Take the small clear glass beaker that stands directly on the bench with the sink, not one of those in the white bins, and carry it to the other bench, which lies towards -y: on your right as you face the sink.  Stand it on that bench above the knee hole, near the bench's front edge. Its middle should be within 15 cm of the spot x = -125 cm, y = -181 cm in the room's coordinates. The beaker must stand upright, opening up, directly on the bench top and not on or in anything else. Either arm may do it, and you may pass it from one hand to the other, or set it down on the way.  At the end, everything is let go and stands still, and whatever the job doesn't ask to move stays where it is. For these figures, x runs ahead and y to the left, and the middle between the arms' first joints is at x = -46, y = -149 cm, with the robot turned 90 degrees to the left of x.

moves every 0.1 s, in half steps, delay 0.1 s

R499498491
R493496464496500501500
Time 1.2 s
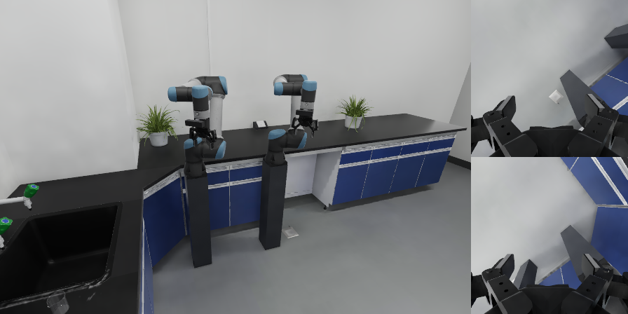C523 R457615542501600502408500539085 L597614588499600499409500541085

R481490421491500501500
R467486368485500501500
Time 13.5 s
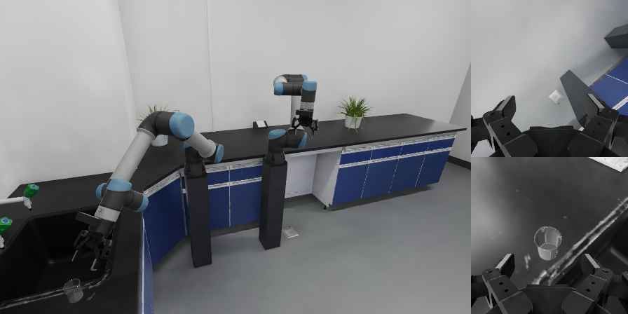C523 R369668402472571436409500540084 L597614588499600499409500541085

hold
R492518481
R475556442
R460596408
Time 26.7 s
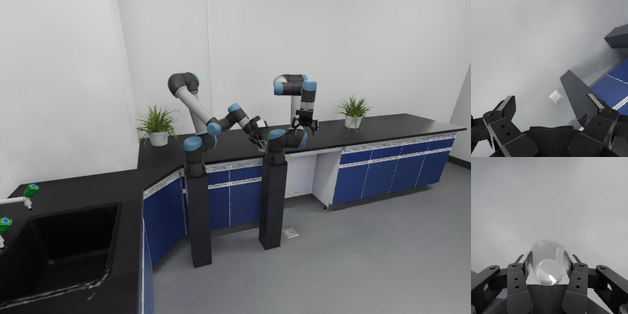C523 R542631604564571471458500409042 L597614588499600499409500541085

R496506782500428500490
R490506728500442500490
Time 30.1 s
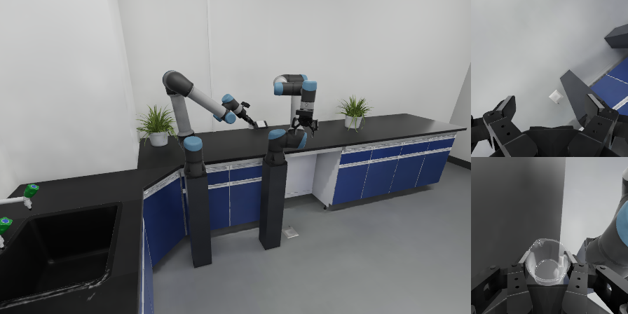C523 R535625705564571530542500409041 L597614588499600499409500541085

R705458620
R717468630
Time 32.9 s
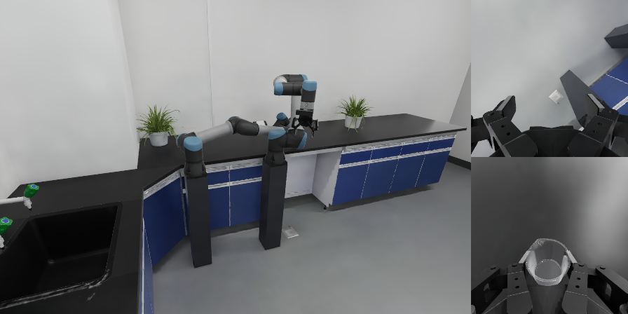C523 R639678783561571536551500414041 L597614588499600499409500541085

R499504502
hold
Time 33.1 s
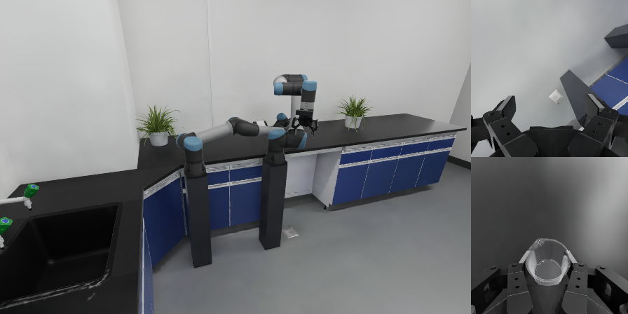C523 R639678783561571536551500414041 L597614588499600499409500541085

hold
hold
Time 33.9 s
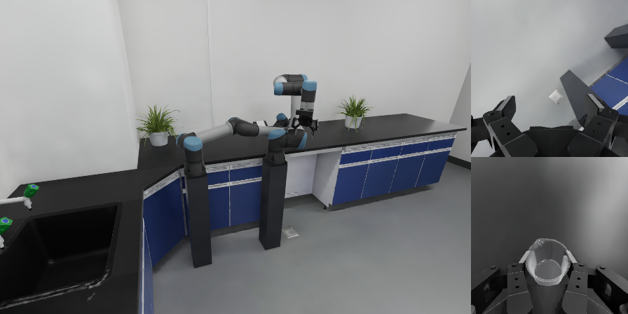C523 R639679783561571536551500414041 L597614588499600499409500541085

R500506500
R502506501
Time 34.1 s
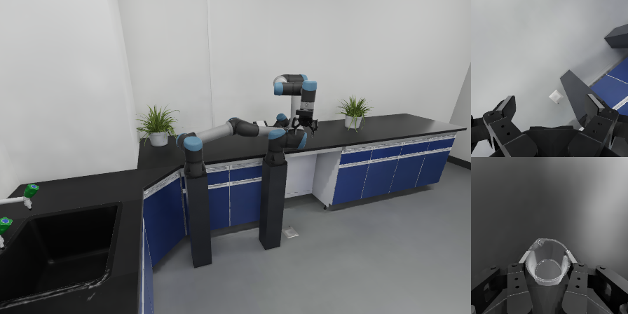C523 R639680783561571536551500414041 L597614588499600499409500541085

R502506501
R502508501
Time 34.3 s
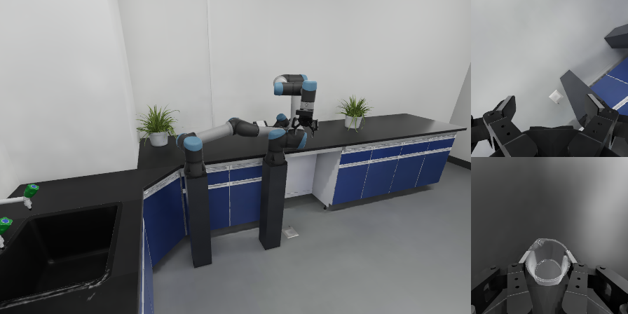C523 R639680783561571536551500414041 L597614588499600499409500541085

R500506500
R500506500
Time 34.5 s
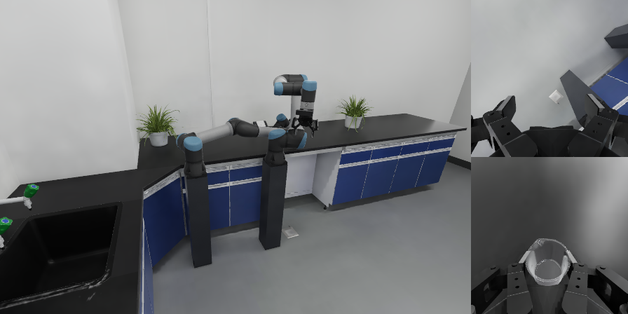C523 R639680783561571536551500414041 L597614588499600499409500541085

R500506500
R500508500
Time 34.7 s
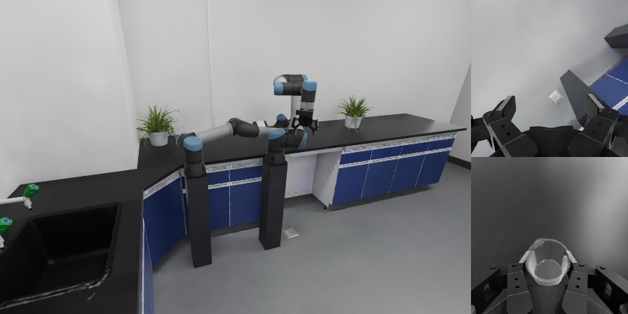C523 R639680783561571536551500414041 L597614588499600499409500541085

R500510500
R500510500
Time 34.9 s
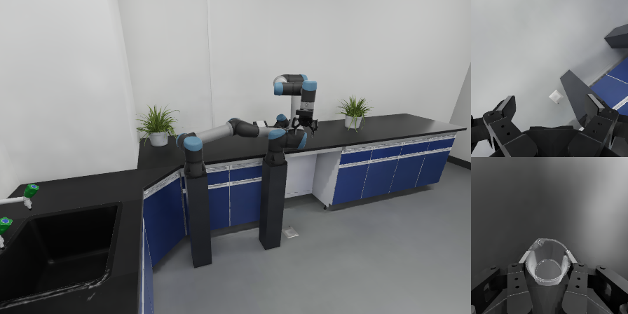C523 R639681783561571536551500414041 L597614588499600499409500541085

R500508500
R500508500
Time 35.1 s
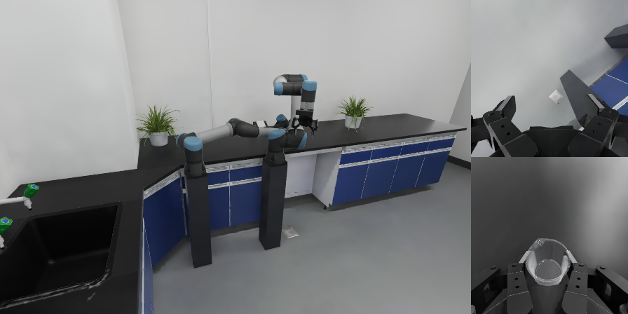C523 R639682783561571536551500414041 L597614588499600499409500541085

R500506500
R501506498
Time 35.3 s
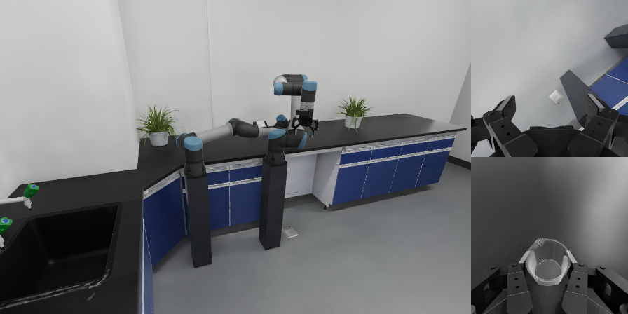C523 R639682783561571536551500414041 L597614588499600499409500541085

R501508498
R501510498
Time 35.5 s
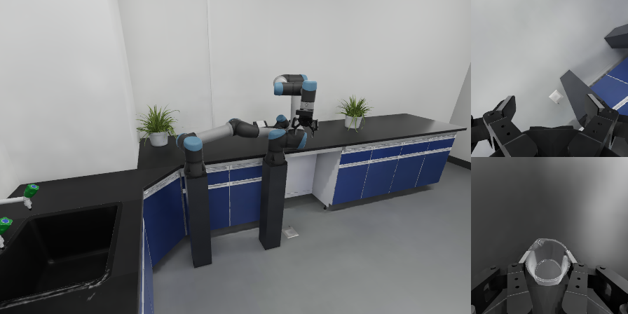C523 R639682783561571536551500414041 L597614588499600499409500541085

R501510498
R501512498
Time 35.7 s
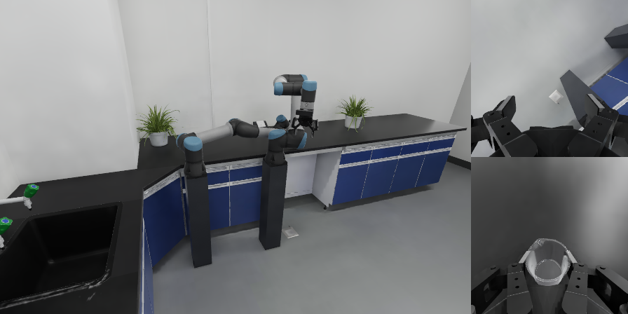C523 R639682783561571536551500414041 L597614588499600499409500541085

R500500500
hold
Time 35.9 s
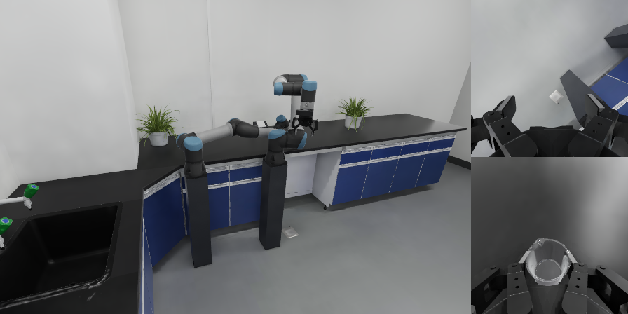C523 R639682783561571536551500414041 L597614588499600499409500541085

hold
hold
hold
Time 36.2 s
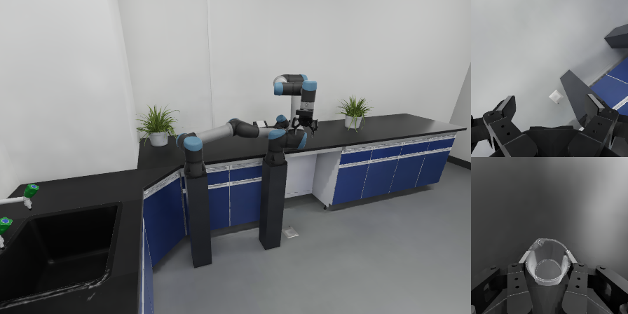C523 R639682783561571536551500414041 L597614588499600499409500541085

R500500500500500500540
R500500500500500500540
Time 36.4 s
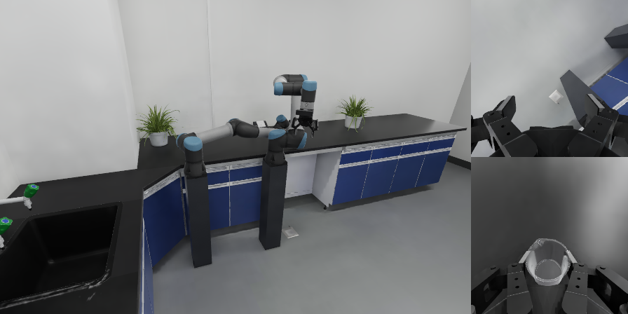C523 R639682783561571536551500414041 L597614588499600499409500541085

R500498500500500500540
R500498500500500500540
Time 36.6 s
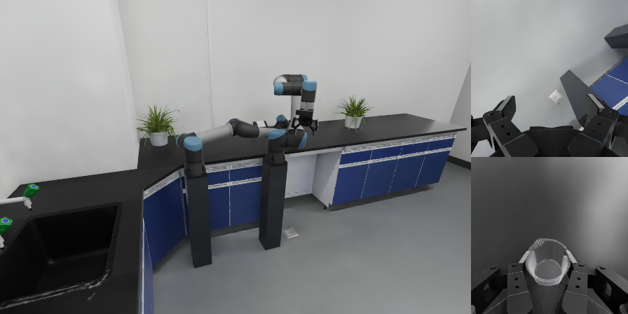C523 R639682783561571536551500414044 L597614588499600499409500541085

R482460490500500500539
R466424481501500498524
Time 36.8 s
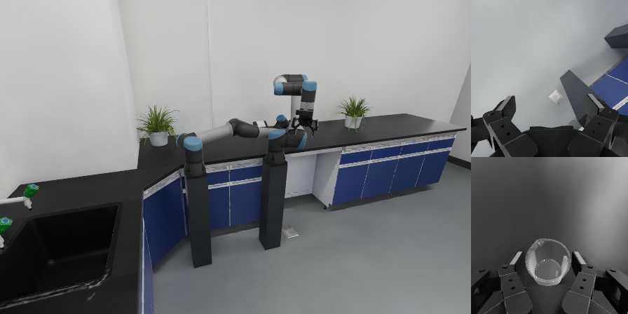C523 R639682783561571536551500414074 L597614588499600499409500541085

R443386467501500498510
R426358455
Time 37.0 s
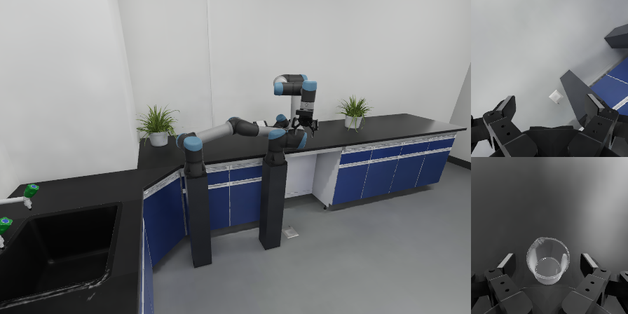C523 R637678782561571536551499414084 L597614588499600499409500541085

R436380463
R452410472
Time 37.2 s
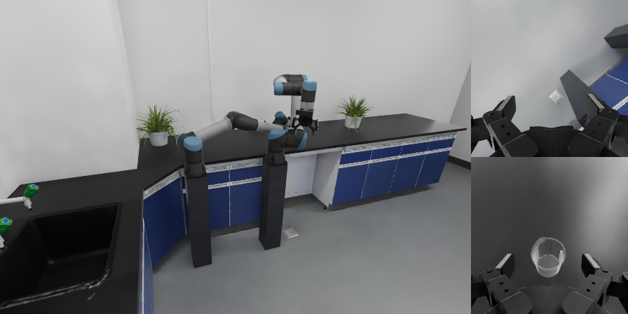C523 R633670780561571536551499414084 L597614588499600499409500541085

R470442482
R484464491
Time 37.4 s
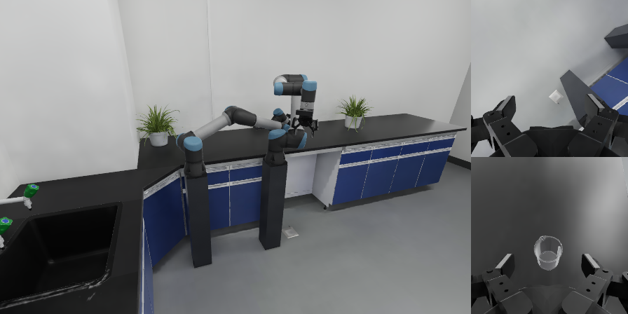C523 R630667778561571536551499414084 L597614588499600499409500541085

R493476496
R496484499
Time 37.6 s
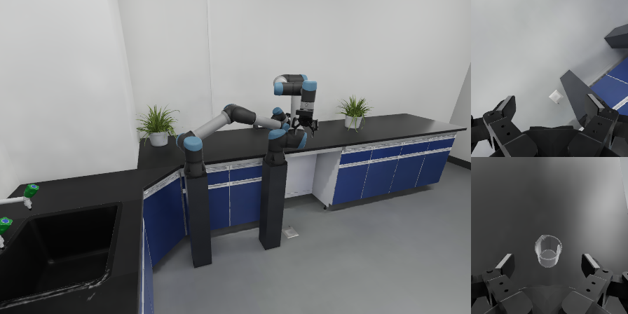C523 R629664777561571536551499414084 L597614588499600499409500541085

R500492500
hold
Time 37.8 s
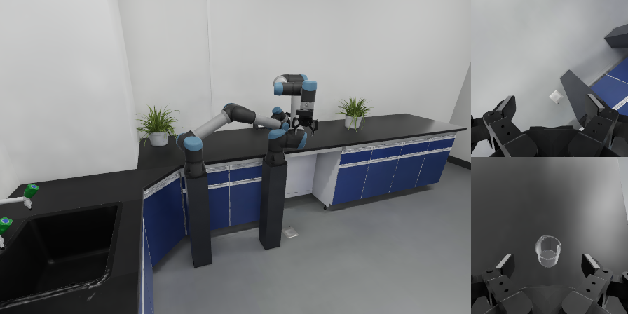C523 R628663777561571536551499414084 L597614588499600499409500541085

R504502501
R504504501
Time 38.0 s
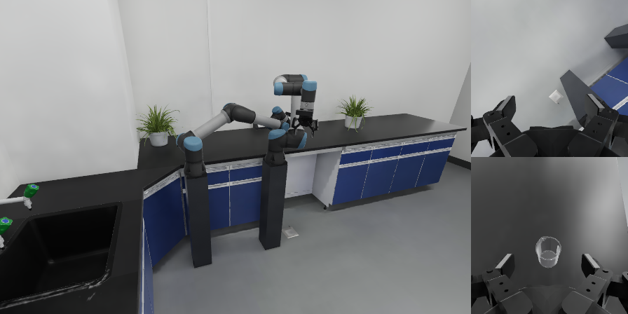C523 R628663777561570536551499414084 L597614588499600499409500541085

R504504501
R502506501
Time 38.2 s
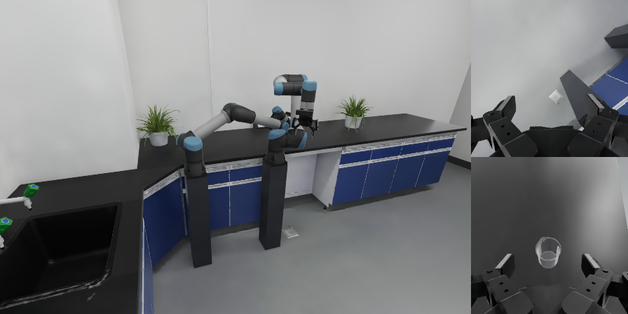C523 R629662777562570536551499414084 L597614588499600499409500541085

R502510501
R500510500
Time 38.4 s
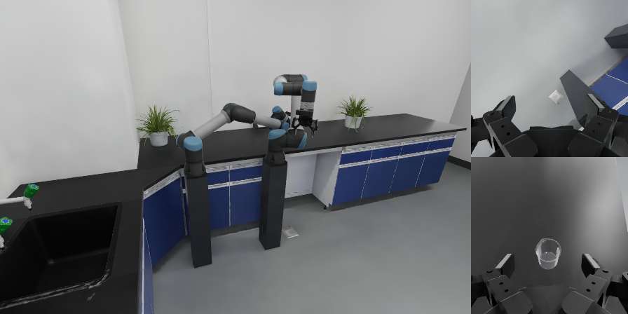C523 R629662777562570536551499414084 L597614588499600499409500541085

R500510500
R500508500
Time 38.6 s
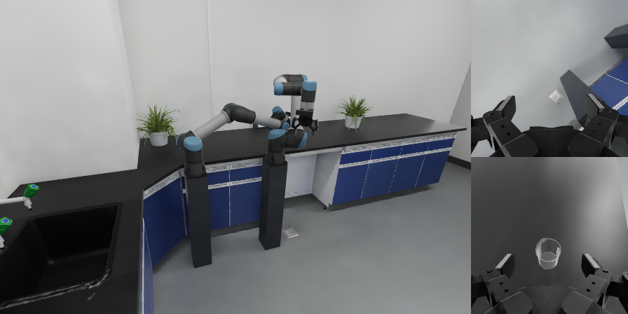C523 R629663777561570536551499414084 L597614588499600499409500541085

R498504499
hold
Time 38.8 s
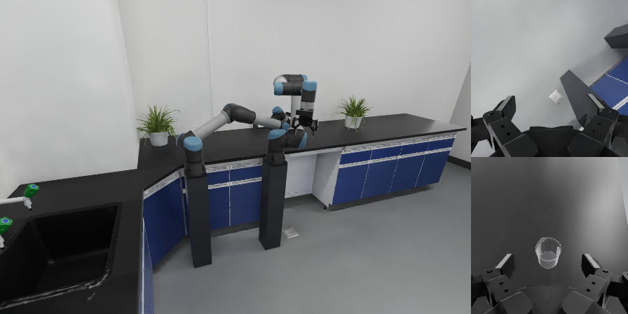C523 R629663777561570536551499414084 L597614588499600499409500541085

hold
hold
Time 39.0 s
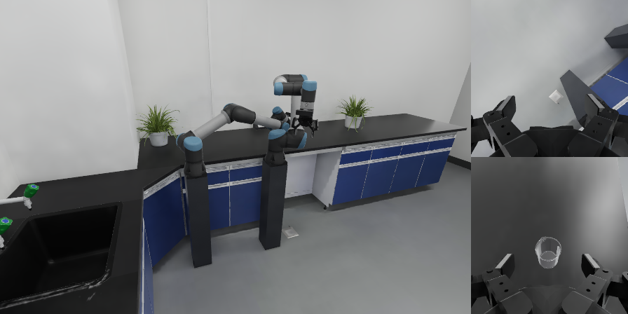C523 R629663777561571536551499414084 L597614588499600499409500541085

hold
hold
R500496500
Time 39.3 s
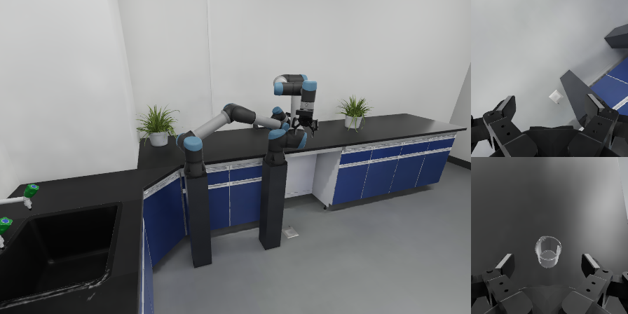C523 R629664777561571536551499414084 L597614588499600499409500541085

R500494500
R502494501
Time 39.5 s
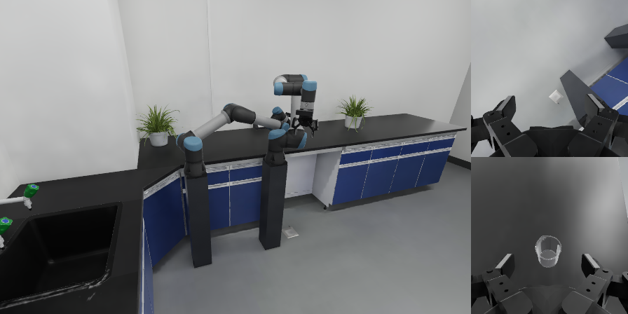C523 R629664777561571536551499414084 L597614588499600499409500541085

R502494501
R502494501
R502494501
R502494501
R502494501
hold
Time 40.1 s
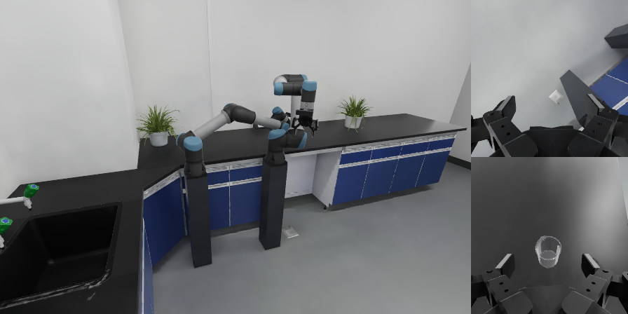C523 R629663777561570536551499414084 L597614588499600499409500541085

hold
hold
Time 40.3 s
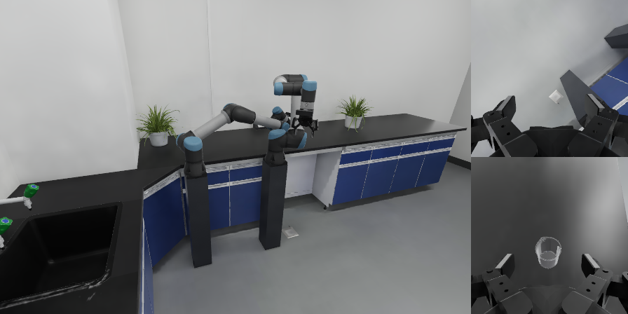C523 R629663777561570536551499414084 L597614588499600499409500541085

hold
hold
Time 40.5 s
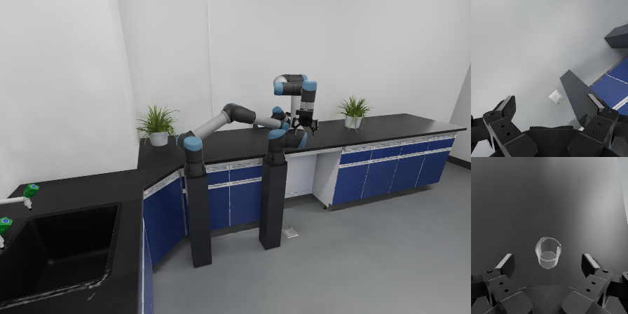C523 R629663777561570536551499414084 L597614588499600499409500541085

hold
hold
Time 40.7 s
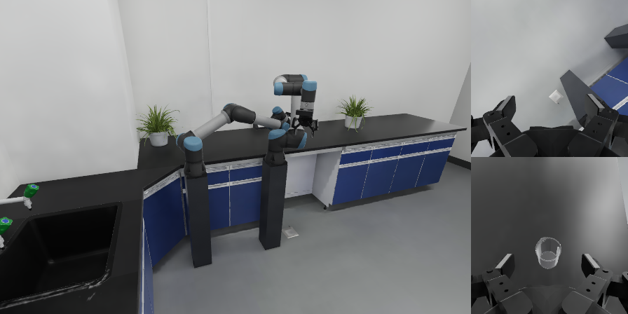C523 R629663777561570536551499414084 L597614588499600499409500541085

done
